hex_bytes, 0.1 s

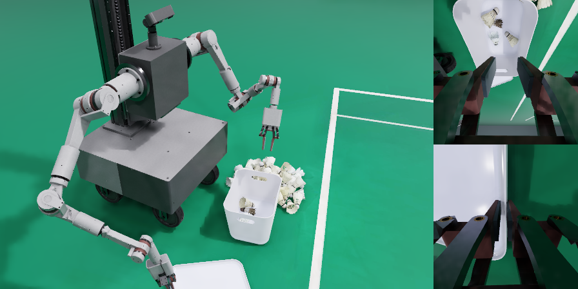R -189 1383 968, 22 97 5, -95 22 -20, 8. L 245 1054 1515, -13 88 -45, 96 0 -28, 31. Base. Camera 1435, 0 56 83, 100 0 0

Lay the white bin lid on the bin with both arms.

83378F70B86980E80CFFF8008008008008008009D5800800800
